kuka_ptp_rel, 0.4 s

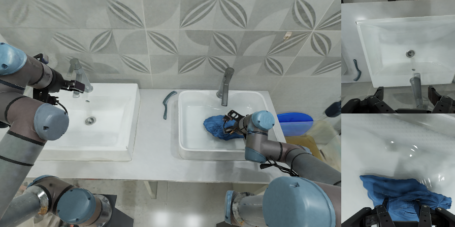R joints 80 -99 146 -158 -80 -24, 413 -264 88, 38 11 -92, -29 96 0, 54. L joints 72 -126 112 -102 -80 -15, 375 439 409, 47 2 -88, 0 100 3, 87. Camera -95 28 970, 56 3 -83, 5 -100 0

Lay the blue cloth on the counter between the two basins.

R: PTP_REL {A1 -0.28, A2 1.22, A3 0.14, A4 -1.32, A5 0.10, A6 -0.26}
R: GRIP(53.9)
L: GRIP(87.5)
